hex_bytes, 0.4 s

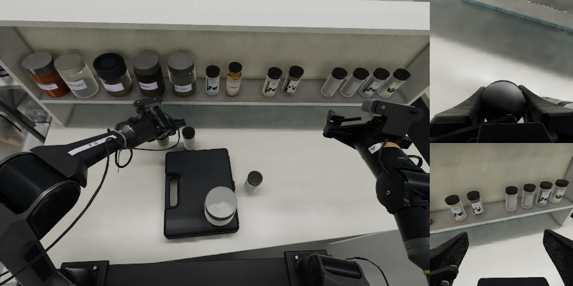R 335 389 303, 17 40 90, 98 1 -18, 99. L -164 600 403, -18 87 47, 93 0 36, 42. Camera 694, 3 86 52, 100 -3 0

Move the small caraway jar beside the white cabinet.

8008008008008008000007FB80B810800800800FFF
